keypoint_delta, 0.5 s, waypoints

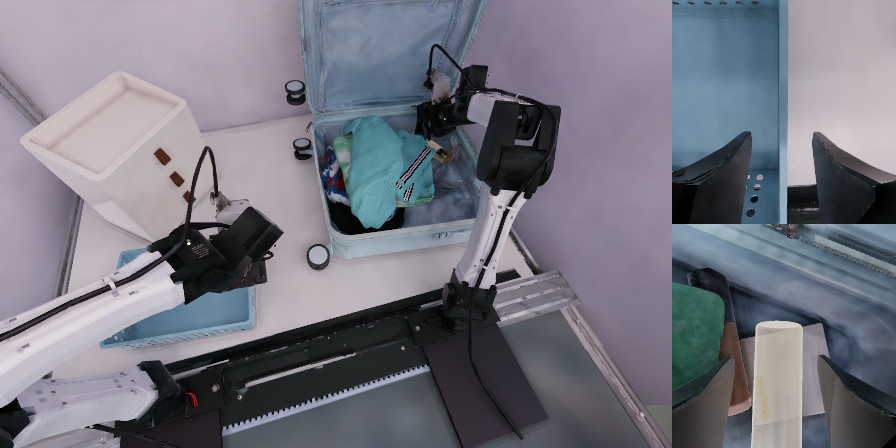R 264 637 725, -41 66 63, 85 4 52, 57. L -185 598 261, -14 82 56, 98 5 18, 40. Camera 720, 0 85 53, 100 0 0

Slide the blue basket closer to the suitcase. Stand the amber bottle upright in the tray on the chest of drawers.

R502516499504502500497503494 L500501500503499501494498500
